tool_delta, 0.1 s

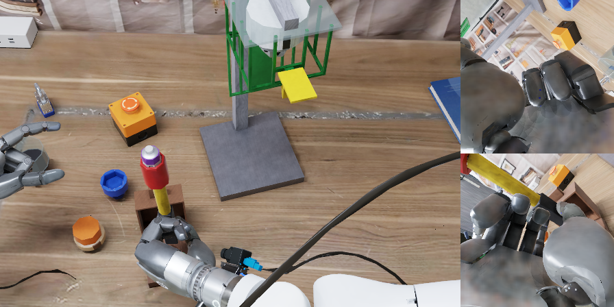R -114 763 442, -10 18 98, 99 7 8, 17, tips -44 -147 236, -46 -177 238, -11 -127 172, 11 -127 167, 23 -134 139. L -289 689 518, 92 34 20, -25 12 96, 90, tips -87 114 217, -89 225 216, -32 148 127, -13 150 125, 2 166 111. Camera 892, -2 80 61, 100 2 0

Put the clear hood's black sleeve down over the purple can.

R500500500500500500483t500500500i500501500m500500500r500500500 L520521486493507498502t500500500i500499500m500500500r500500500
